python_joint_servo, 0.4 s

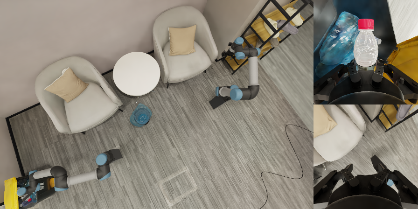R joints -205 -113 97 -72 -90 17, 332 -856 274, -3 1 -100, -67 -74 1, 85. L joints -104 -10 30 -146 -79 -126, 75 1872 -168, -5 61 -79, -42 71 57, 59. Camera -149 265 1869, 22 -11 -97, -46 -89 0
right.servo_j([-3.575, -1.974, 1.694, -1.262, -1.571, 0.297])
right.gripper.move(0.085)
left.servo_j([-1.823, -0.180, 0.530, -2.547, -1.372, -2.206])
left.gripper.move(0.059)

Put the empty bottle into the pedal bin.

left.servo_j([-1.823, -0.155, 0.512, -2.514, -1.363, -2.482])
left.gripper.move(0.020)
